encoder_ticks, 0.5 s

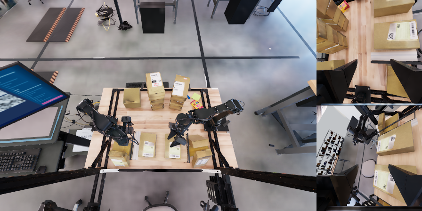R joints 17 86 79 -28 -25 39, -194 -62 304, -62 59 -52, 70 11 -70, 74. L joints -36 83 89 -80 -23 -30, -121 192 267, 15 -43 -89, -98 4 -19, 79. Camera -302 8 1051, 43 1 -90, 0 -100 -1
2239,3030,2946,1734,1759,2496,74,1633,2988,3060,1137,1787,1709,79

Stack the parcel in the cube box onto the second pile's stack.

2239,3030,2946,1734,1759,2496,75,1430,2912,2921,1255,1995,1474,79
